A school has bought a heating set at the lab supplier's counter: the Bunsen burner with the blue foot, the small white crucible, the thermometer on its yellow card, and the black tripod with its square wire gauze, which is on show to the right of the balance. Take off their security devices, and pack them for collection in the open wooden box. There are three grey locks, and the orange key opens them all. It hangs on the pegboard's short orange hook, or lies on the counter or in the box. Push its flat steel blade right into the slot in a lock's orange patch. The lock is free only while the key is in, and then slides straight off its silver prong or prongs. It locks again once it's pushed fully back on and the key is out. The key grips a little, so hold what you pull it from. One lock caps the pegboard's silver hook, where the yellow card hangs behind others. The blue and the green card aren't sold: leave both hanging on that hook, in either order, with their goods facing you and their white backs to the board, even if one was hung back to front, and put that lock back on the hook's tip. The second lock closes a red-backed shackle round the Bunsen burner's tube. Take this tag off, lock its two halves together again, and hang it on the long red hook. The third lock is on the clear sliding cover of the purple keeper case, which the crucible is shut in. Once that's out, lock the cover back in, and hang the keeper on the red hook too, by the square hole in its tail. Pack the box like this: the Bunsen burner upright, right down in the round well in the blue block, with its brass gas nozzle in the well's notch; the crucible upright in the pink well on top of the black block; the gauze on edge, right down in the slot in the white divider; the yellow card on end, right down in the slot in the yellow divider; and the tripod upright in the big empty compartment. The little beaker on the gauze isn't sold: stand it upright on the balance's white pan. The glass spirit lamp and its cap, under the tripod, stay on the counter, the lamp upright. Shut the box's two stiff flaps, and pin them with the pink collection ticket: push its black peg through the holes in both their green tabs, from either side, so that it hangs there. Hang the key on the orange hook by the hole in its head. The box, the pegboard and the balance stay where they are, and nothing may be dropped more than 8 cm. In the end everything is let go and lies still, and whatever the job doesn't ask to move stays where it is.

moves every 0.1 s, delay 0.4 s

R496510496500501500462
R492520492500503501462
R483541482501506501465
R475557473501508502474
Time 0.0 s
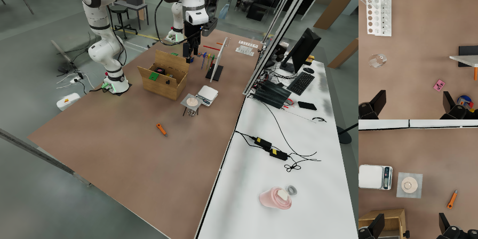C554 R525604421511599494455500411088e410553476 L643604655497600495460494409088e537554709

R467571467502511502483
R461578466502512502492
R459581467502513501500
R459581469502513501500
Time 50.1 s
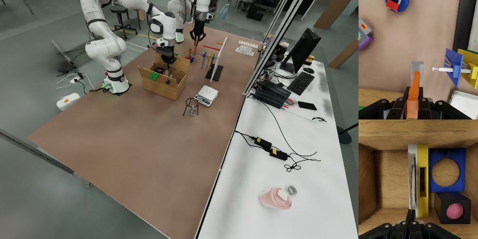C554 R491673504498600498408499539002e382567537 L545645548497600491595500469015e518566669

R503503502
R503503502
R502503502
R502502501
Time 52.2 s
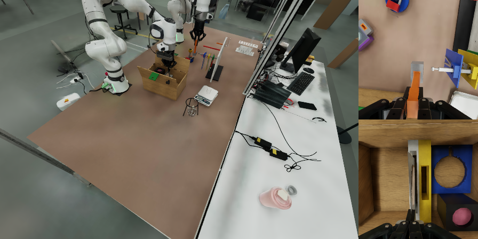C554 R492680504499600499408500539002e386565535 L545645549497600491595500469015e518566669

R498516499
R498515499
R498513499
R498509500
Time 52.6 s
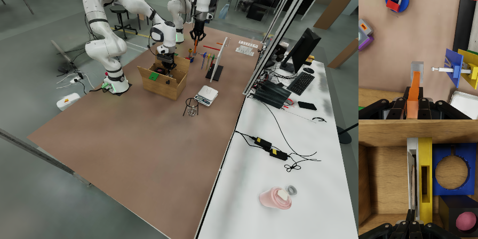C554 R492685503499600499408500540002e389565535 L545645549497600491595500469015e518566669

R498506500
R498504500
R498504501
R498504501
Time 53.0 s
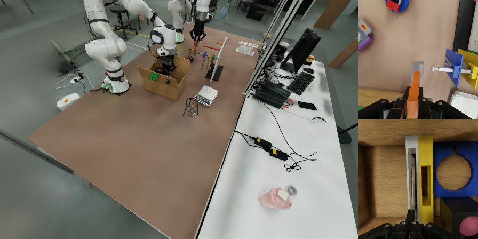C554 R492689503499600499408500540002e391565534 L545645549497600491595500469015e518566669

R498504501
R498504501
R498504501
R497504501
R497504501
R497504501
R497504501
R497504501
R497504501500500501522 L491499505
R497504501500500501522 L483499509
R497504501500500501520 L480497519
R499500500500501500511 L481495529500499500490
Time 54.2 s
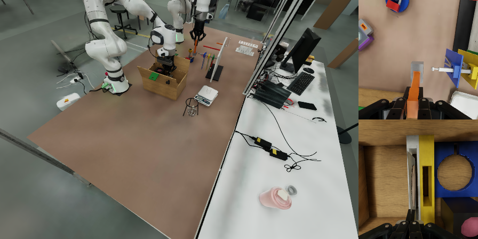C554 R492689503499600499408500540002e392564534 L545645549497600491595500469015e518566669

R501497499 L494490548499498499490
R502497499 L507486563499496499490
R502486499 L518482581498495498490
R501476499 L524480594498493498490
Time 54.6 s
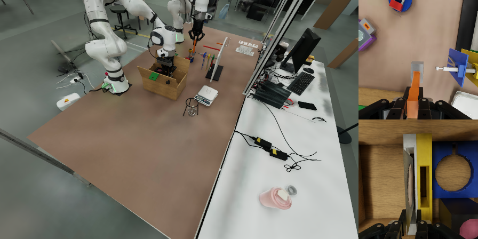C554 R491691503498600500408499540023e392564533 L542645549496600492595501469015e517565671

R501460500500499500540 L524484603498492498490
R499449502499498500540 L523489607498491498490
R499432502496490498540 L522497607497490498490
R499419501493483495540 L521502606497490498490
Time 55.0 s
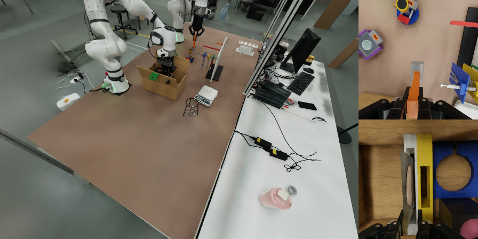C554 R491690503499600500409499541024e392564533 L544640564496600493597502474015e517558683

R501415503490477493540 L520505605496489498490
R502417504489474492536 L520506603496489498490
R509430509487473492527 L519505601496489497490e470510595
R516443511486472493518 L519505600496489497490e460516588
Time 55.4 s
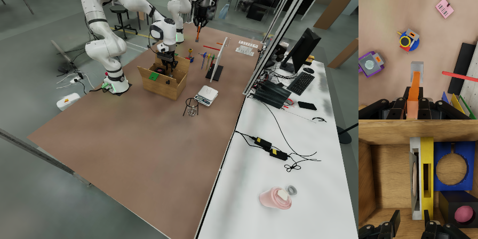C554 R493676503502600503407500538048e386563532 L553635592497600494599502485015e517550708

R530460518484468493510 L518504594496490496490
R543473523483465492500 L517504589497492496490
R561484530481461490500 L513503576498494496490
R573493536480458490500 L510503565498496496490e454521540
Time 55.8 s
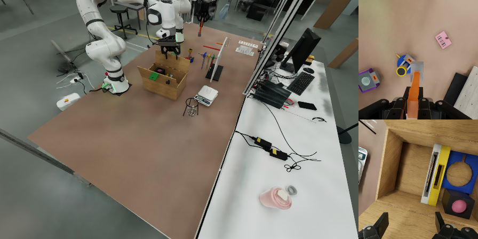C554 R498654506512599497402513513082e375566534 L562635621497600493600503498015e514550732

R582497540479457491500 L507503548498498496490e459517526
R587497541479456491500 L505504537499499496490
R590496542478457492500 L500504521
R591496543476459493500 L497504510500502498490
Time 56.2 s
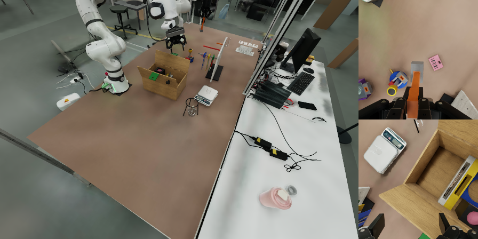C554 R511646514527596487406523476088e376566534 L568635646498600491599503510015e504555749

R588500543477465494500 L496504504500503498490e485503498
R584505542478470495500 L497503503500503498490e485501496
R575509537480476495500 L498503503500503498490
R568511531481480496500 L499503503500503498490
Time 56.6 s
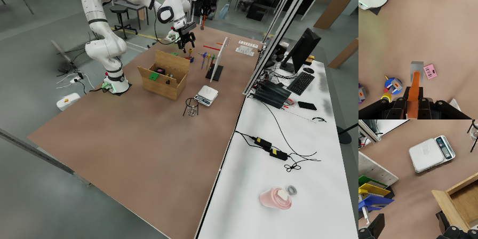C554 R536648526544588480428521434088e390564533 L571636656500600490599501514015e496558754

R555516523483486496500 L498502501
R545521518485489496500
R531521512488493497500 Le490501496
R522519508491496497500 Le490500495
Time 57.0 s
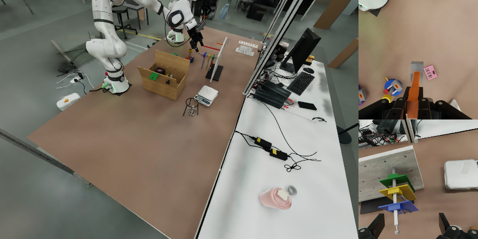C554 R558650538554582481453511413088e408569535 L570636657500600491599501513015e493558754

R515510506494497498500 L502500499
R512502505496498498500 L502500499
R510496505497498498500
R510494505497498498500
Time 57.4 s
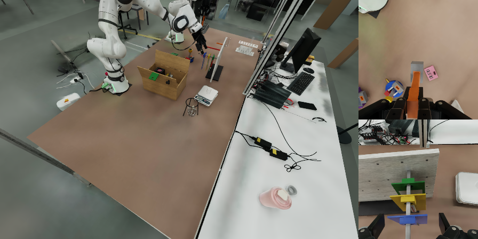C554 R568658542557579479461503408088e417576540 L569636657501600491599500511015e492558753

R509495506498498498500
R508495505497498498500
R507497504498499498500
R505499503
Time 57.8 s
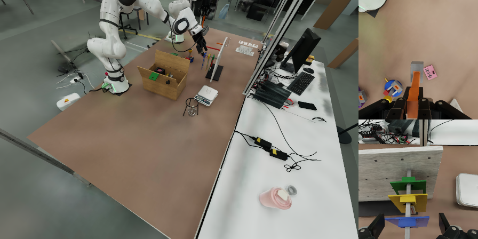C554 R569660542558578477462501407088e418579542 L570636657502600490599499512015e490558752

R504500501
R502500499
hold
hold
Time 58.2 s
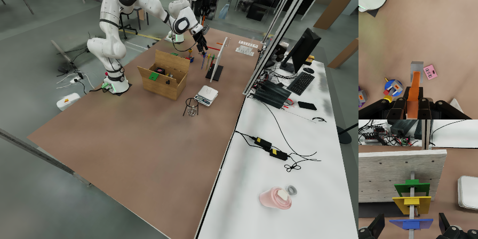C554 R570659544559577477463500407088e419580542 L570636657502599490599500512015e490558752

R499498500
R499498500
R499498500
hold
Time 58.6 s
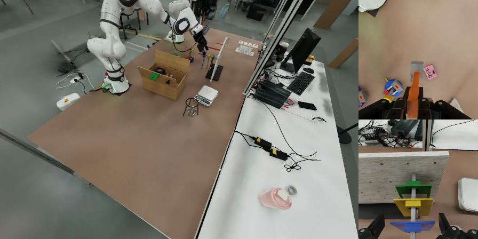C554 R571660544560577476464499407088e419581543 L570636657502599490599500512015e490558752

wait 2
R498500500
R498500500
R498500501
R498507500
R499515500
R499521500
R500527500
R501528499
R502526499
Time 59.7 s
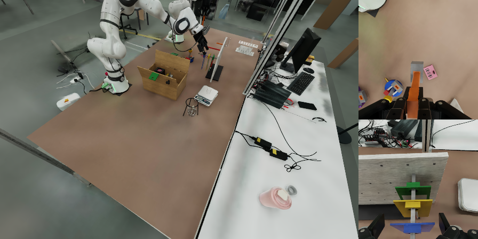C554 R572659543560576476463500407088e419581543 L570636657501600490599500512015e490558752

R502520499
R502513499
R502508500
R501506500
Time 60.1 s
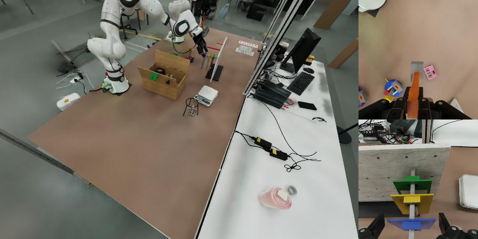C554 R571665544559577476463500407088e420582544 L570636657502600490599500512015e490558752

R501506500500500500460
R501506500500500500460
R501506500500499500460
R501505499500499500460
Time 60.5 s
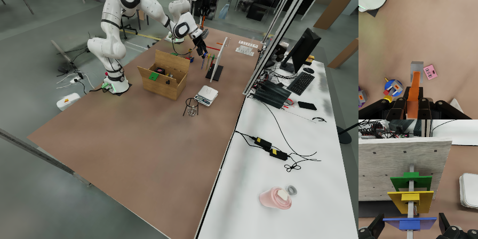C554 R571667543559577476463499407088e421584544 L570636657502600490599500512015e490558752

R501504498500500500460
R500504499499500500460
R499504499499499501460
R499504499
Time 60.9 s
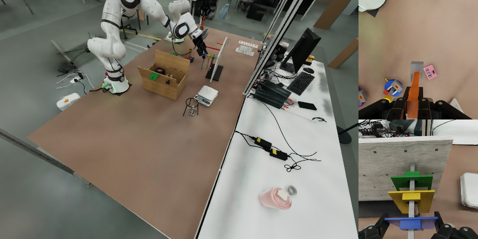C554 R571668544559577476463500407075e421584545 L570636657502600490599500512015e490558752

R499504499
R499504499
R499504499
R496502500
R493501501
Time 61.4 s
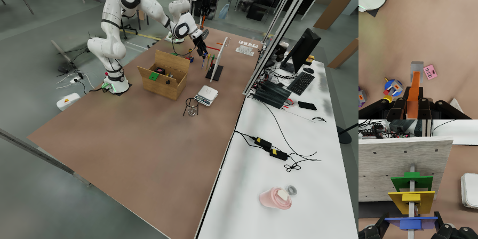C554 R572668544560577477463500407075e421584545 L570636657502600490599500512015e490558752

R488501503
R484501505
R479501507
R474501509
R471501510
R469501511
R468501511
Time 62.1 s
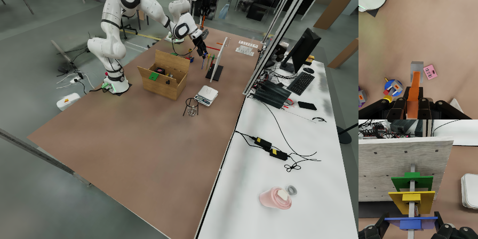C554 R571668544560576477464500407075e421584545 L570636657502600490599500512015e490558752

R468501511
R468501511502502501490
R468501511502502501490
R467501511502502502490
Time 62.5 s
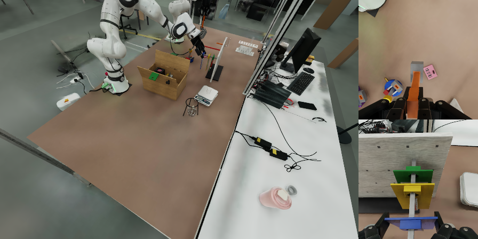C554 R568668545561576476465498406075e417583546 L570636657502600490599500512015e490558752

R467501512503502502490
R463501514503502502490
R458502516503502502490
R463502523503502502490
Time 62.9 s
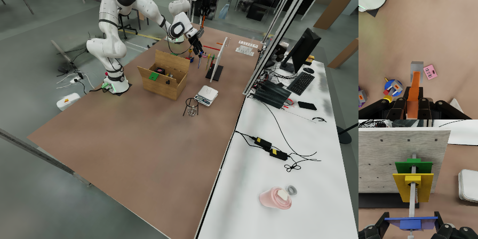C554 R563668547561575475465498406075e412583548 L570636657502600490599500512015e490558752

R471501529503502503490
R489497541503502502490
R505493549502502501490
R519491560
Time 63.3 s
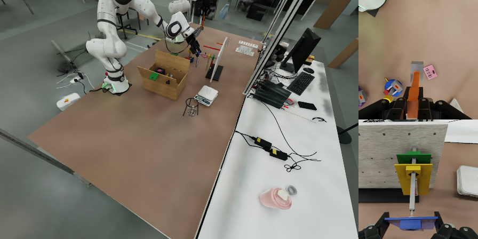C554 R556668550561575475465498406075e407582549 L570636657502600490599500512015e490558752

R527492568
R530493565500503500490
R530493559499503499490
R532492543499503499490
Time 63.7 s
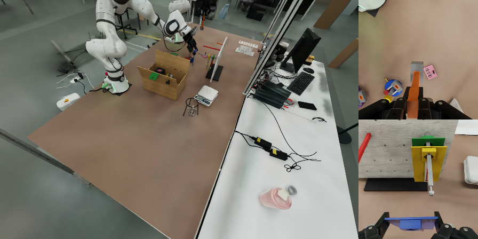C554 R552670562560577477466499406075e404584551 L570636657502600490599500512015e490558752

R534490530499503499490
R532487516500503499490
R530485507501503498490
R521483504501502498490
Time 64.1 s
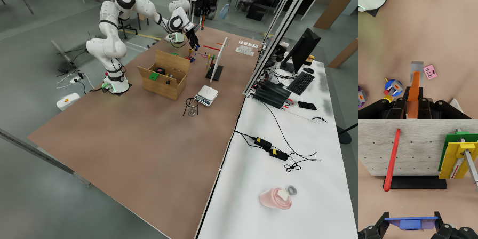C554 R558671580559577478466499406075e410592555 L570636657502600490599500512015e490558752

R512482506
R505481508
R501481510
R500481509
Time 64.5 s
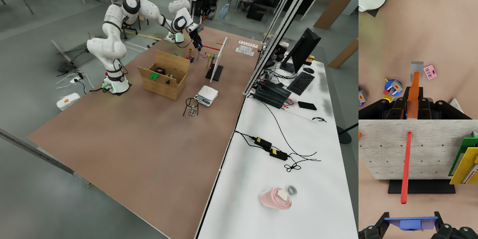C554 R566672583559577476465498406075e418599556 L570636657502600490599500512015e490558752

R500481507
R501483504
R501486501
R500491499
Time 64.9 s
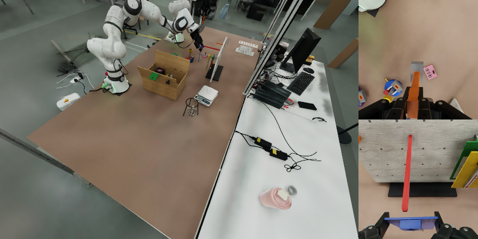C554 R568672583560576476465498406075e420601556 L570636657502600490599500512015e490558752

R499496498
R498499498
R498500498
R498500499
